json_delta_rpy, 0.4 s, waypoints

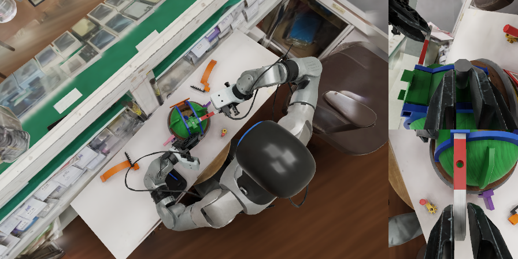R 215 -81 159, 15 49 -86, 97 -26 1, 12. L 204 29 115, -1 -99 -13, -40 12 -91, 11. Camera 82 155 919, 18 -16 -97, -67 -74 0

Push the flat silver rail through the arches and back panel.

{"right": {"position": {"x": 1.5, "y": 6.9, "z": -0.2}, "rotation": {"roll": -0.1, "pitch": 0.1, "yaw": -0.3}, "grip": 0.00}, "left": {"position": {"x": -0.1, "y": 0.1, "z": -0.1}, "rotation": {"roll": 0.1, "pitch": -0.1, "yaw": 0.0}, "grip": 0.00}}
